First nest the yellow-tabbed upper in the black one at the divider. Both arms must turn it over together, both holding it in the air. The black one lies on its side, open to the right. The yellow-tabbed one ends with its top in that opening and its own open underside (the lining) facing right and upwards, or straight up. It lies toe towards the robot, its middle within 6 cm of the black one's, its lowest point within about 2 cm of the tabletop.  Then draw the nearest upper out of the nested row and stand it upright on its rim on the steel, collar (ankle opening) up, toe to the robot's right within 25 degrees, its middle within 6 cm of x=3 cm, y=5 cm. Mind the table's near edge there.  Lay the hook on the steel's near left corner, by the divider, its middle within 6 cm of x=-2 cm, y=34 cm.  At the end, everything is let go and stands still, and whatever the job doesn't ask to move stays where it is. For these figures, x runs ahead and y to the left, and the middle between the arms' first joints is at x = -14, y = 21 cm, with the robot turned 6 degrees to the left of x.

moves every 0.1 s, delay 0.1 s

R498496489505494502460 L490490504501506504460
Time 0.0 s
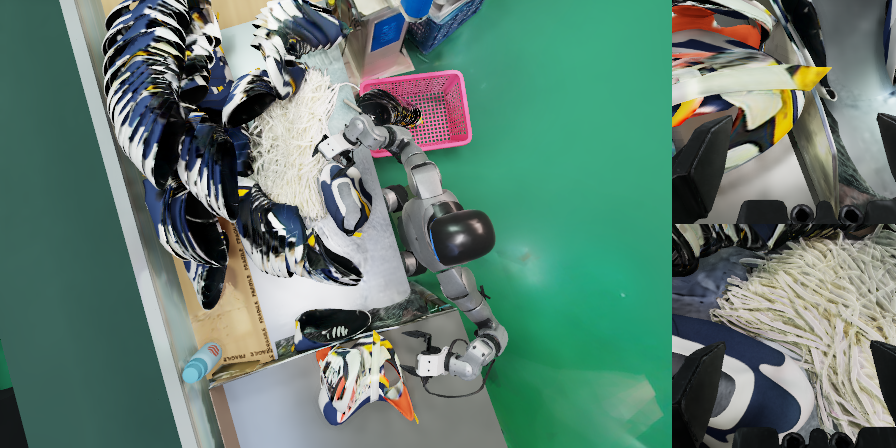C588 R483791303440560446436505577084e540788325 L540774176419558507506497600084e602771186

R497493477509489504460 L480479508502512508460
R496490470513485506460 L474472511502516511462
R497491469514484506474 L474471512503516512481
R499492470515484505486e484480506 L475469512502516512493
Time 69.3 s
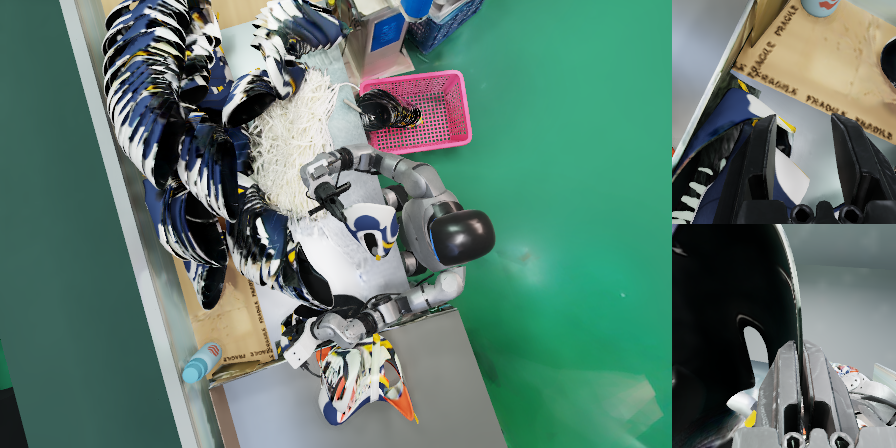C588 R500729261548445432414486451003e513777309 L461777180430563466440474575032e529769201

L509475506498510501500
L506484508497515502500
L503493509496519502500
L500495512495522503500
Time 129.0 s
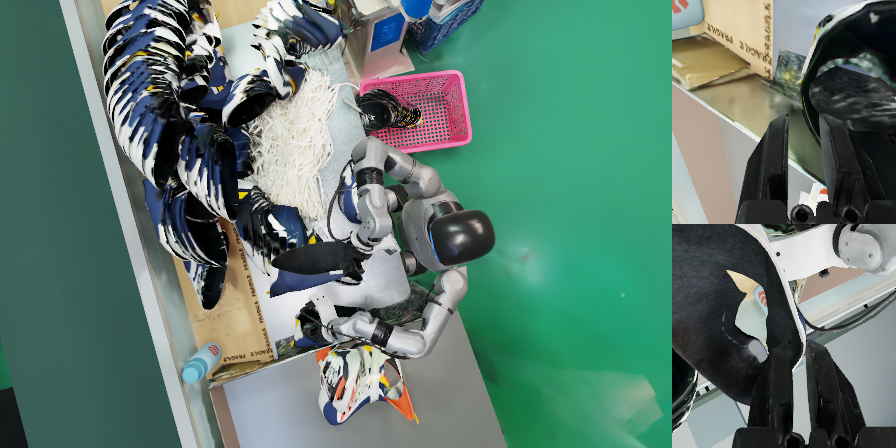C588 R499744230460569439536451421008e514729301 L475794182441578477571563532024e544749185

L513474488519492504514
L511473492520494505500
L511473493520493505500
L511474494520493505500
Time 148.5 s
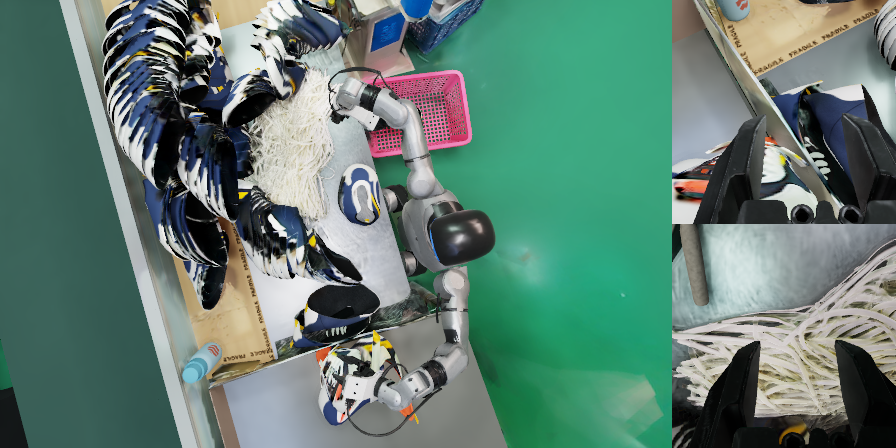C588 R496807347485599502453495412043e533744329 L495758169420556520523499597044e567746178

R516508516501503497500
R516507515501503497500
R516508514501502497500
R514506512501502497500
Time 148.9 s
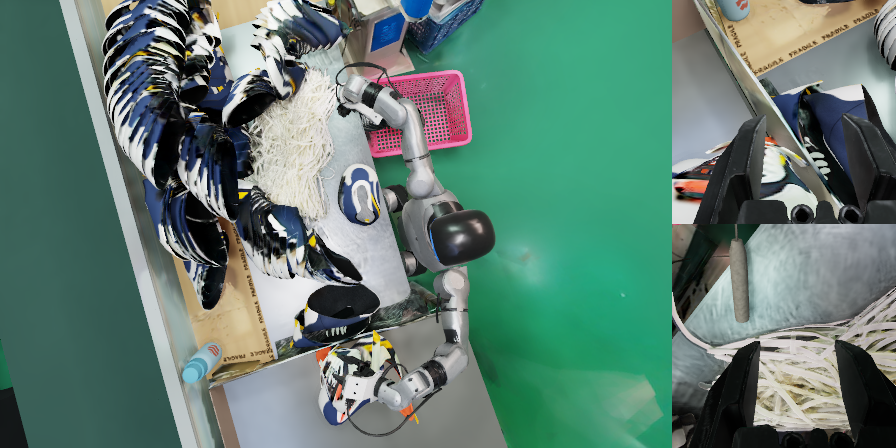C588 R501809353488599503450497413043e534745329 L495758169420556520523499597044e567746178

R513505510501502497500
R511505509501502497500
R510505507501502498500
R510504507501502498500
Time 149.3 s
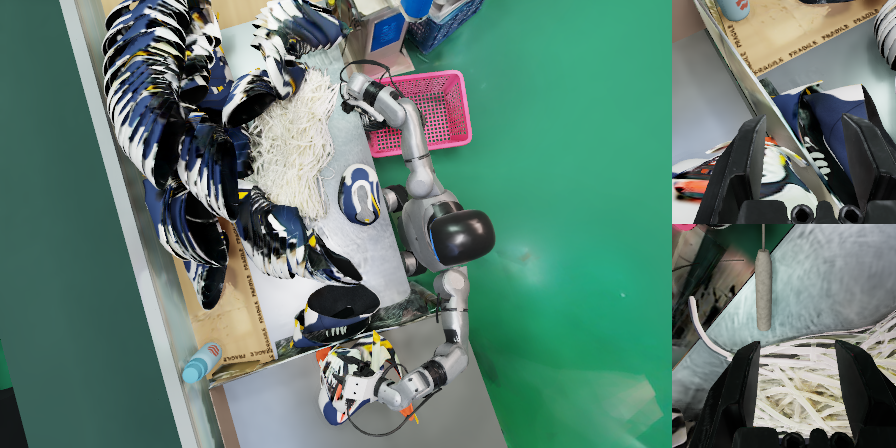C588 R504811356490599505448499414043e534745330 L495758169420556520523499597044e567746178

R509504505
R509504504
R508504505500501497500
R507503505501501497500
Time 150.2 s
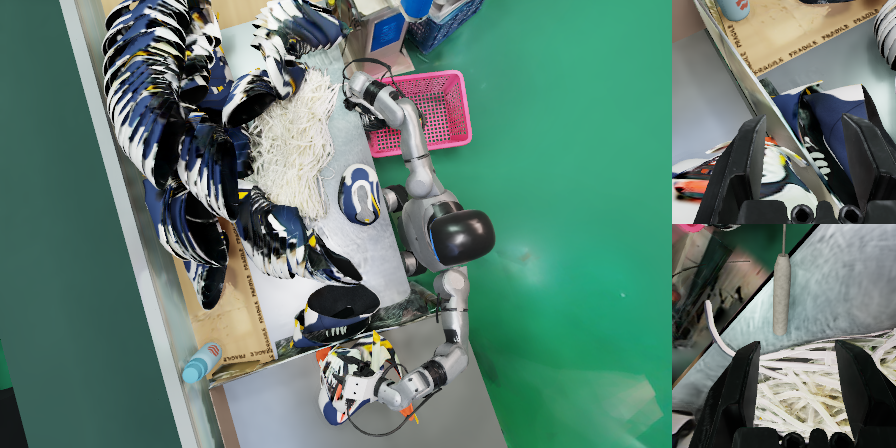C588 R506811359491599505448500415043e533746330 L495758169420556520523499597044e567746178

R504501502
R502501501
hold
hold
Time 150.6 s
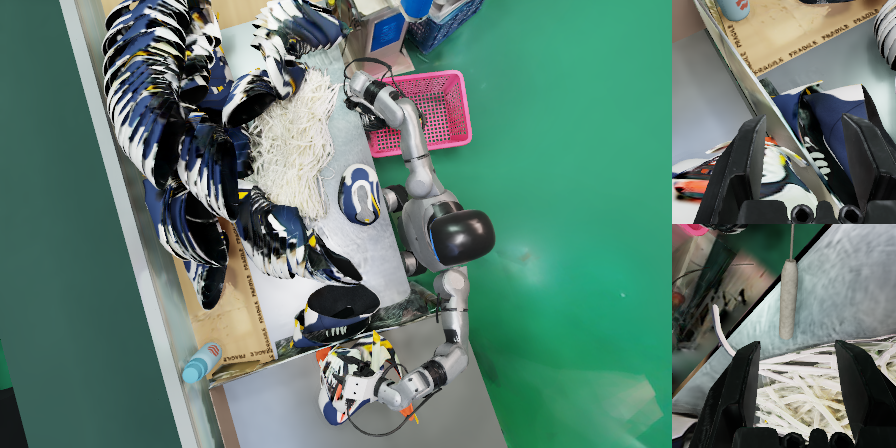C588 R507812359492599506447501415043e533746330 L495758169420556520523499597044e567746178

hold
hold
L499508509493498502484
L498516517487496504484
L498519529483496506492
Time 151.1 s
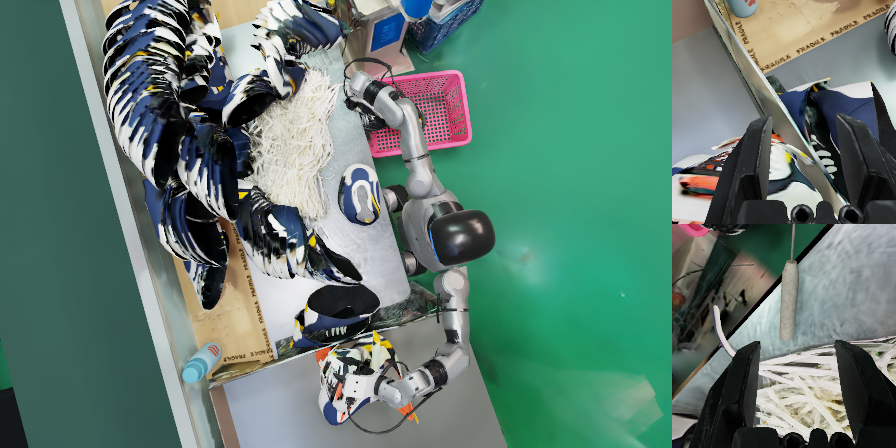C588 R507812359492600506447501415043e533746330 L495760169419557514519504598033e569747178

L496517535482497507500
L496516533482496508500
L496517532483496508500
L497518529483495507500
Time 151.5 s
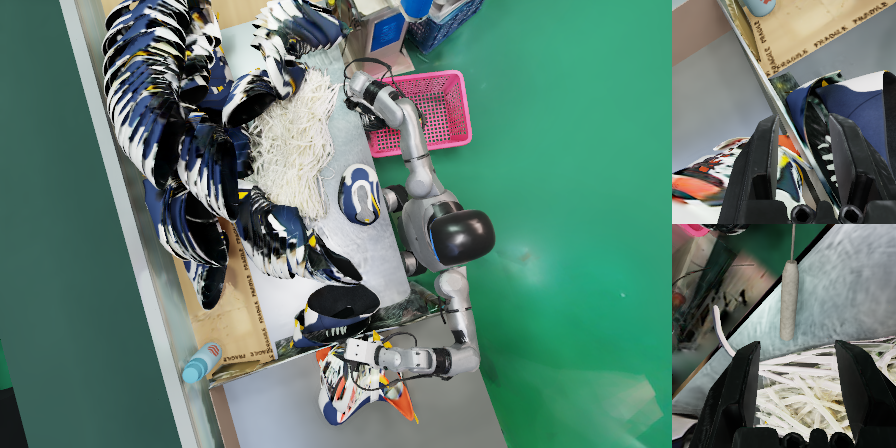C588 R507812359492600506447501415043e533746330 L494768179415553496513528595029e575749177

L499520528483494506500
L499520526482493506500
L500521526482493507500
L500522522482493507500
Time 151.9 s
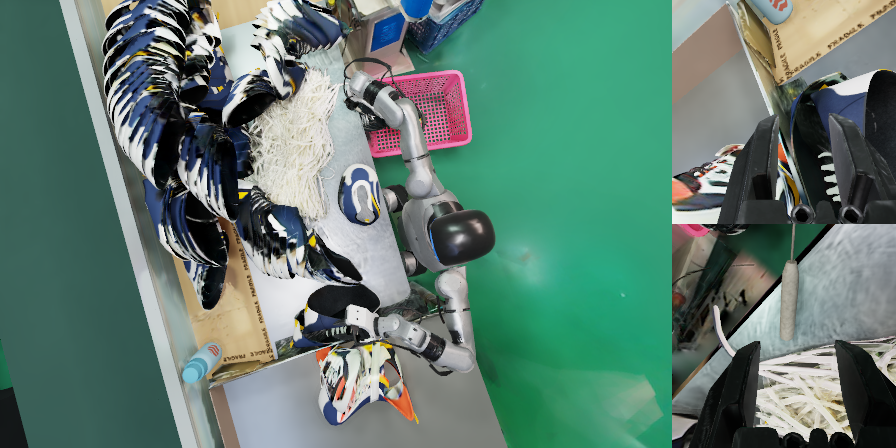C588 R507812359492600506447501415043e533746330 L493775189412544480504549587029e571751177

L502521517483492506500
L502513509488494505500
L503511502490494504500e482518502
L503513499490495504500e486519502
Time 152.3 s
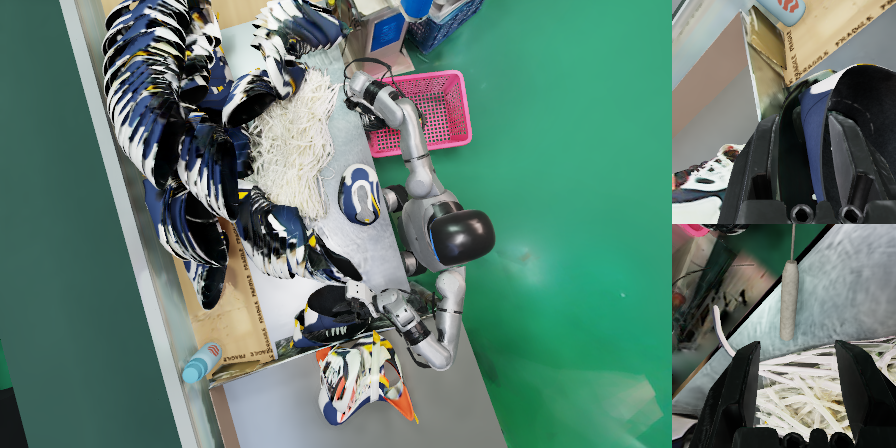C588 R507812359492600506447501415043e533746330 L493783196412535467496564577029e560755177

L500510502490497505500
L499502500491497506500
L501506498494498504500
L501506497496498503500
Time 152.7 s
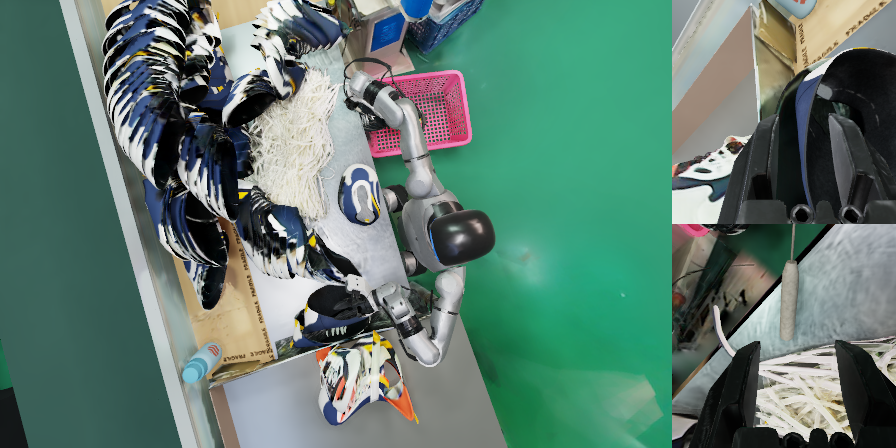C588 R507812359492600506447501415043e533746330 L494787197413529461492571570029e555761178

L500505498497499502500
L499504499497499502500
L500505498497499502500
L500506498497499502500
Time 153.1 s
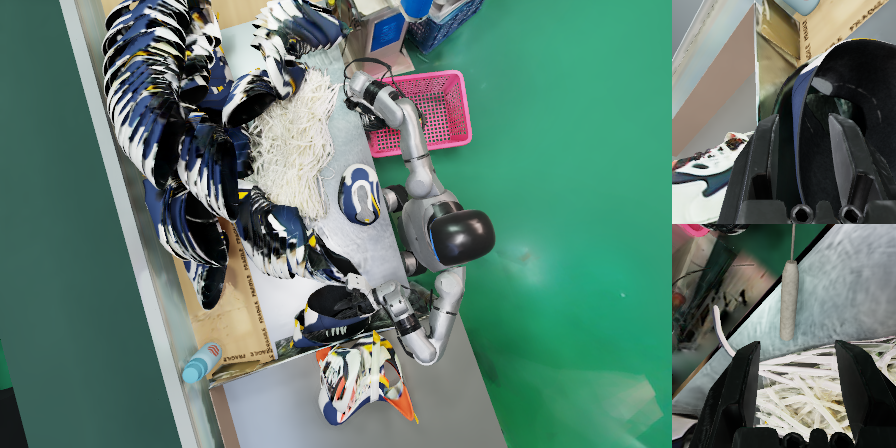C588 R507812359492600506447501415043e533746330 L494790196413526458490573568029e554763178

L500503498
hold
hold
hold
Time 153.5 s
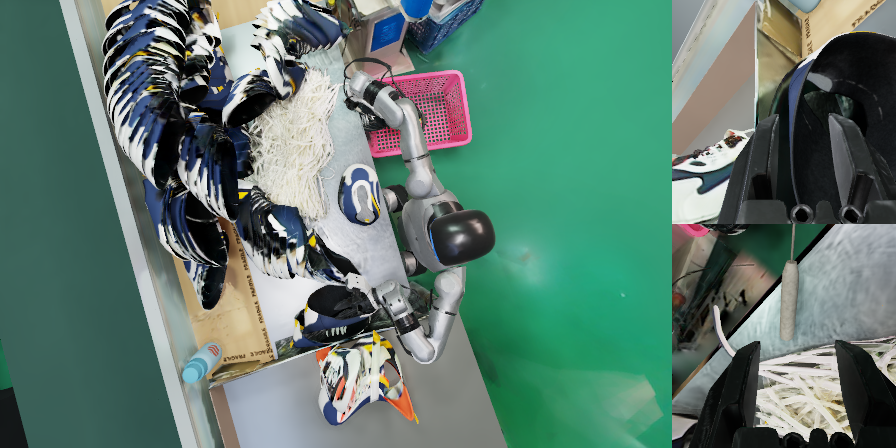C588 R507812359492600506447501415043e533746330 L494791196413525457489574567029e554765178

hold
L500499494
L499499490
L499500492
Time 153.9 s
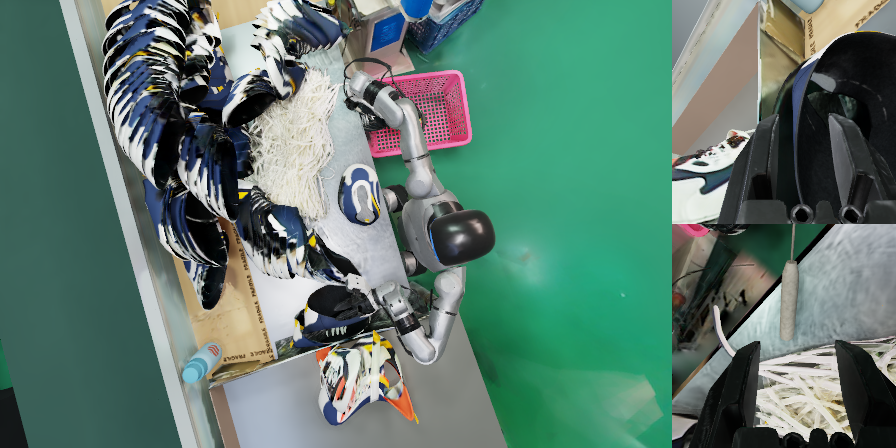C588 R507812359492600506447501415043e533746330 L494791195413524457488574566029e555764178

L498502494
L499504494
L499504493
L499504494
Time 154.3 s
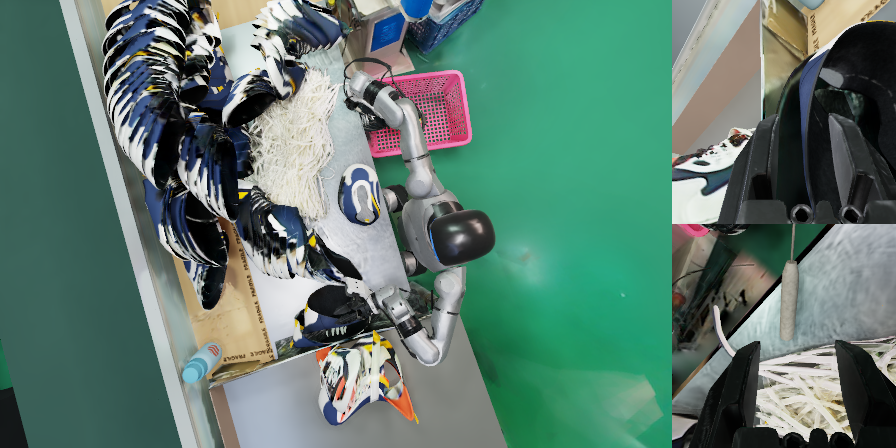C588 R507812359492600506447501415043e533746330 L494792192413524457488574566029e557764177

L499504495
L499504494
L499503496
L499501497
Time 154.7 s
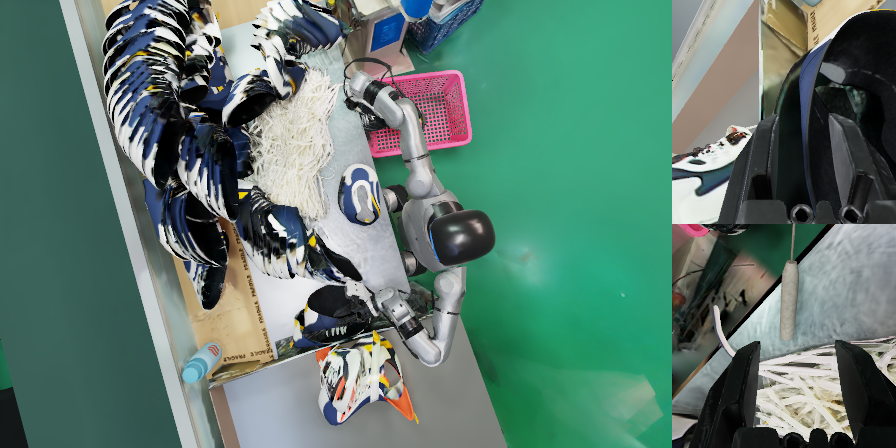C588 R507812359492600506447501415043e533746330 L494793190413524457488574566029e558764177

hold
L500500499500500500472
L500500499500500501472
L500500500500500500486
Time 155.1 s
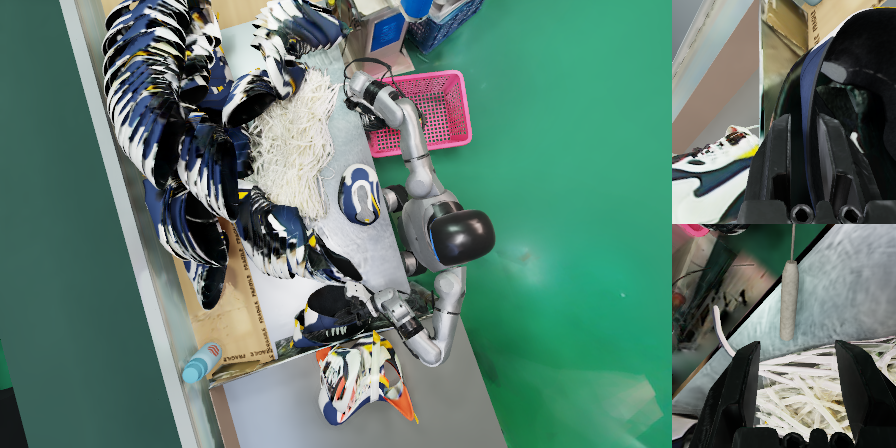C588 R507812359492600506447501415043e533746330 L493793190413524457488574566009e559764177

hold
hold
hold
hold
hold
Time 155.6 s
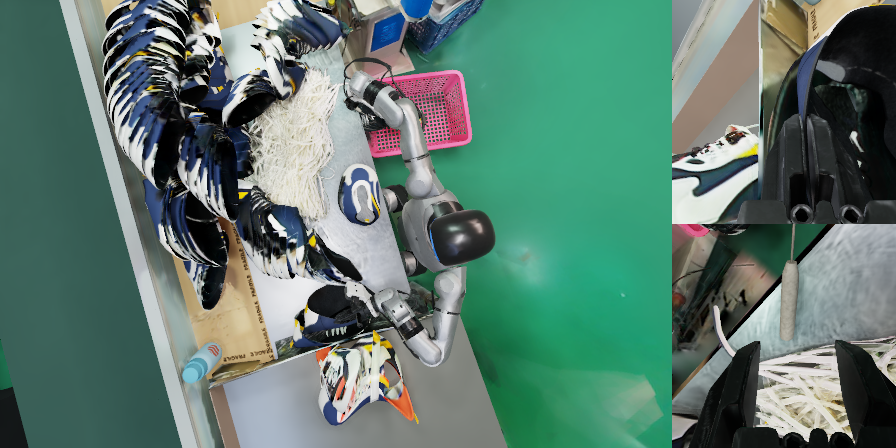C588 R507812359492600506447501415043e533746330 L494794190413524457488574566003e559765177

hold
hold
L495496499500502494498
L489493498499504487498
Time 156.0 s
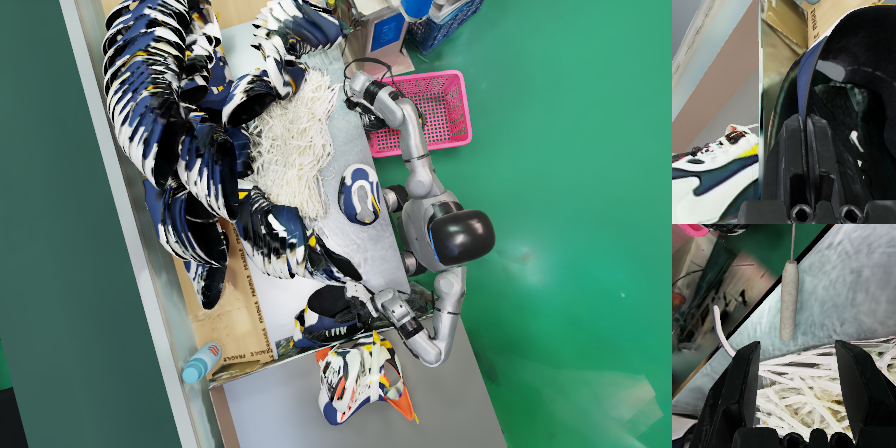C588 R507812359492600506447501415043e533746330 L493793190413525458489574566003e558764177

L487493497499504482498
L488497496499504480498
L491500493504504483498
L494500489509504487498
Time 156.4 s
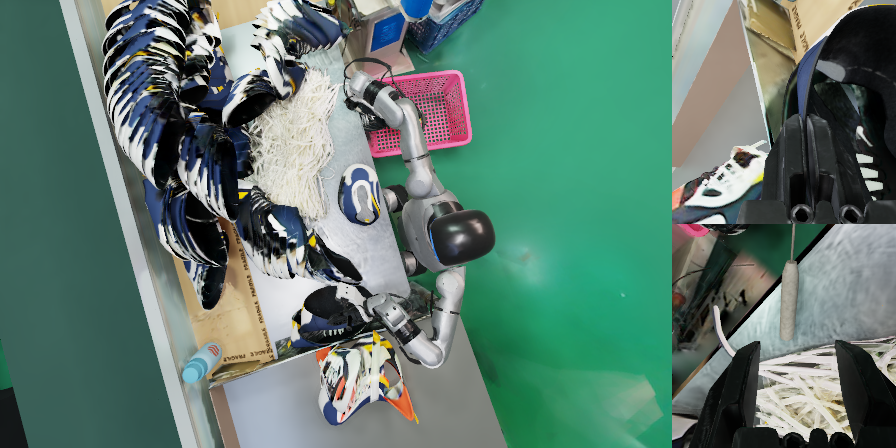C588 R507812359492600506447501415043e533746330 L489790190416540463507575566003e557758178

L498500486515504494498
L498497484517504500498
L497496490512503503498
L496498494512500503498
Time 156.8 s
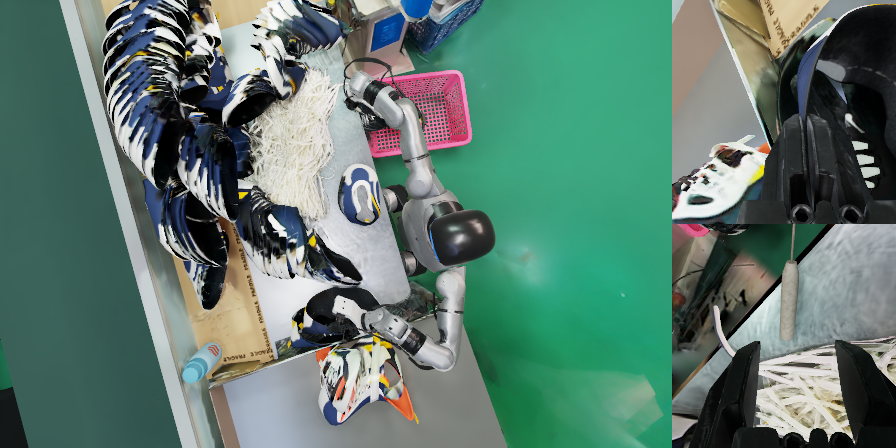C588 R507812359492600506447501415043e533746330 L489791184419553474516562577003e562755177

L497501494512498503498
L499502490513496503498
L499501494509497503498
L498500496508497503498
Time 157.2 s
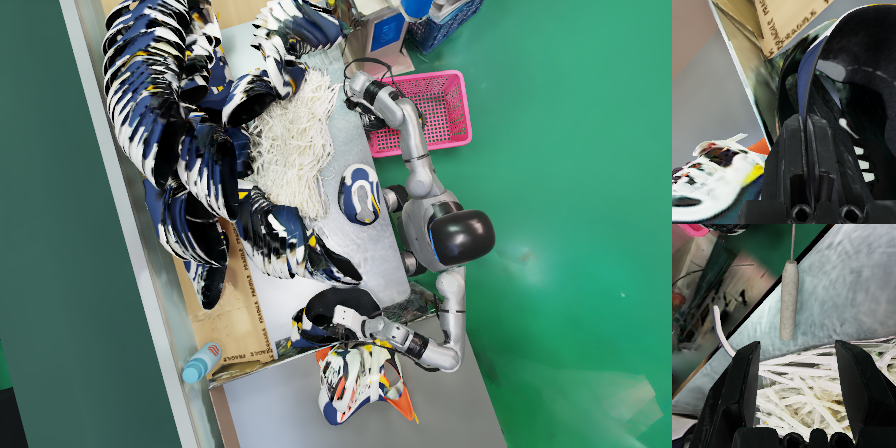C588 R507812359492600506447501415043e533746330 L488792182418554479513552584003e566755176

L499502495508497502498
L500503493510496502498
L500502493510496503498
L499501494509497503498
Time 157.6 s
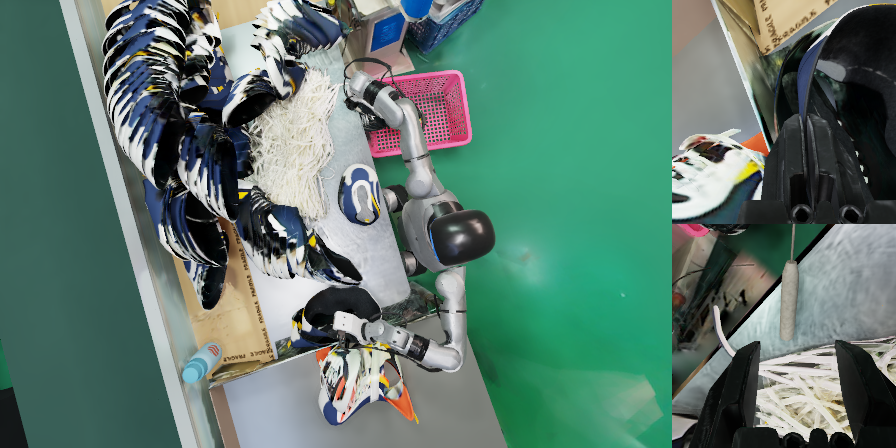C588 R507812359492600506447501415043e533746330 L489793181418554481508544589003e567756176

L499499497505498502498
L499499498503499501498
hold
L499499498
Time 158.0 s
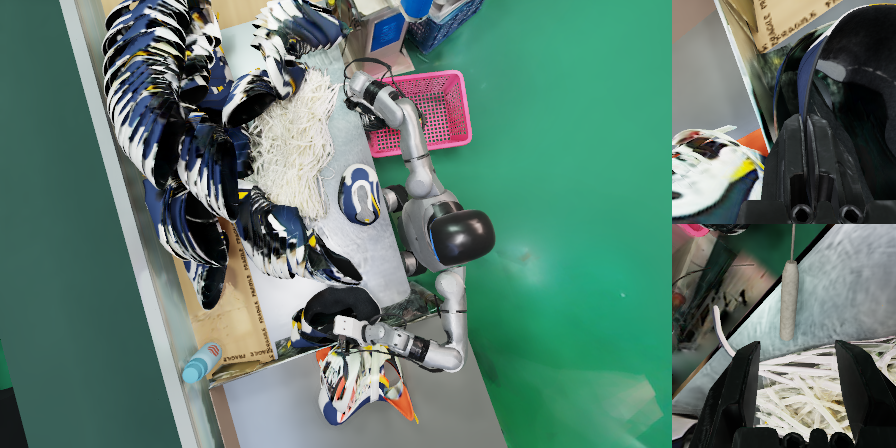C588 R507812359492600506447501415043e533746330 L489793180418554483506540592003e568756176

L499499498
hold
hold
hold
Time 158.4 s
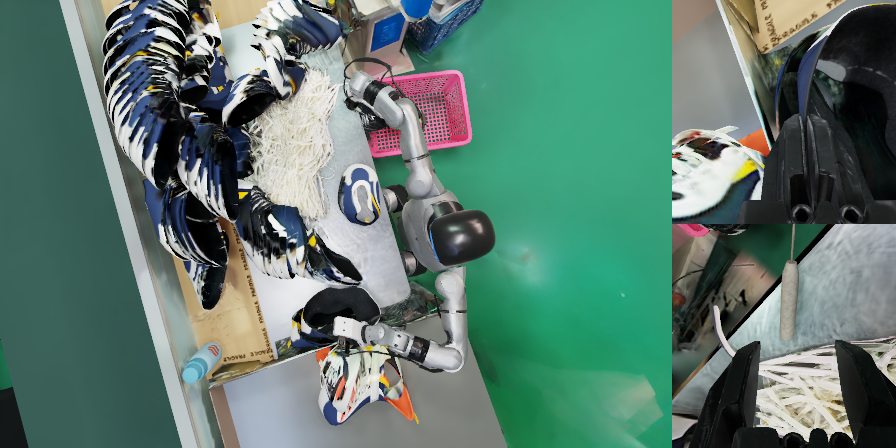C588 R507812359492600506447501415043e533746330 L488793179417554483506539592003e568756176

L500501499501498501498
L500503498502496502498
L499504497503495503498
L498504498503496503498
L498505498503496503498
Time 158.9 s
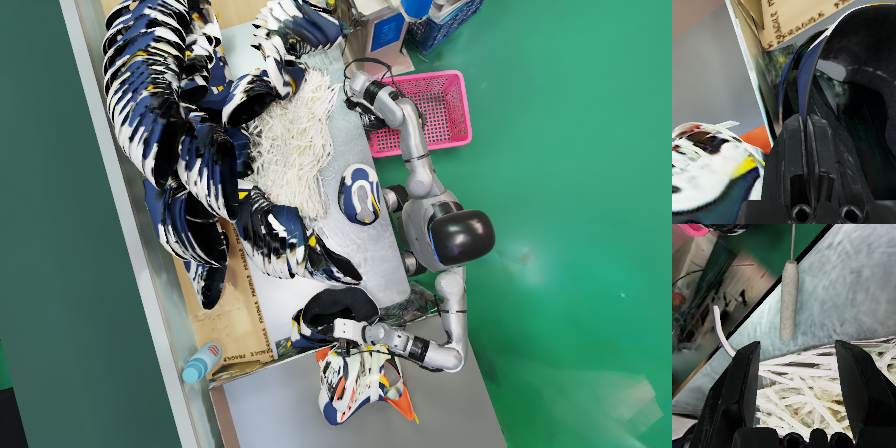C588 R507812359492600506447501415043e533746330 L488794178417552480501537593003e568757176

L499505497503496503498
L499505499503497502498
L499503501
L499502501
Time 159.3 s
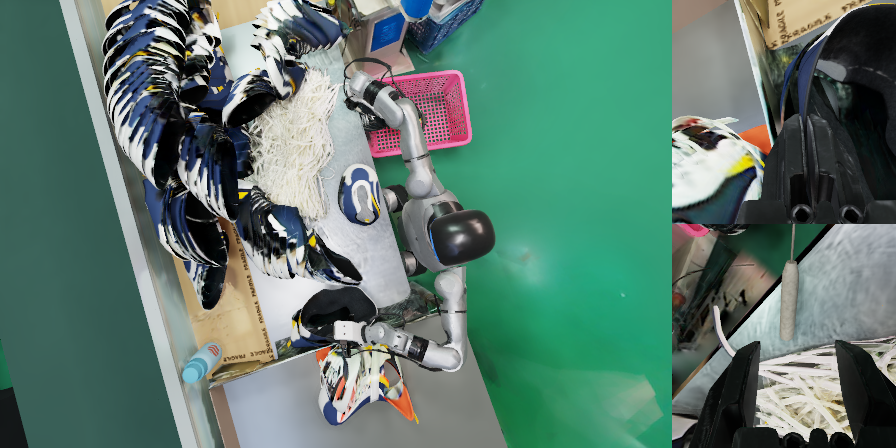C588 R507812359492600506447501415043e533746330 L488795177416550478495534594003e568758176

L500502502
L500501502
L500501502
L500502502
